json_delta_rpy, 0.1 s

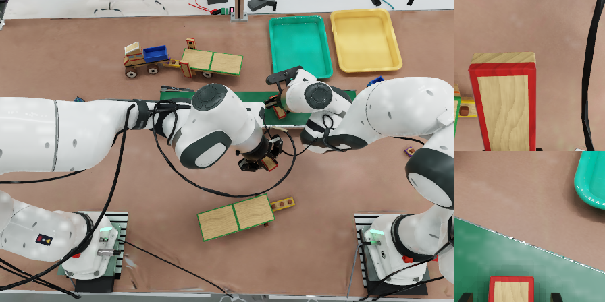R 488 -143 99, 46 17 -87, 34 -94 -1, 54. L 190 -89 260, -12 -42 -90, 51 -80 31, 31. Camera -22 4 1024, 31 4 -95, 1 -100 -4

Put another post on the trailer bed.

{"right": {"position": {"x": 0.5, "y": 0.2, "z": -0.4}}, "left": {"grip": 0.00}}
